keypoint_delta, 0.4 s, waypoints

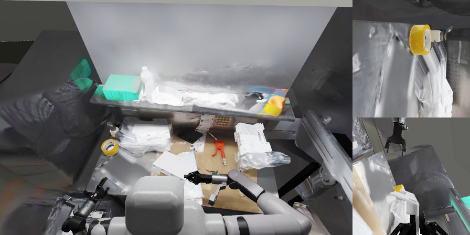R 20 996 386, -99 2 11, 1 -95 31, 4. L -443 1081 381, 24 44 87, 8 -90 43, 69. Camera 1542, -2 78 63, 100 3 0

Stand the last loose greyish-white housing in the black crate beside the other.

R353489537498478494500485487 L541449517533448489535468518
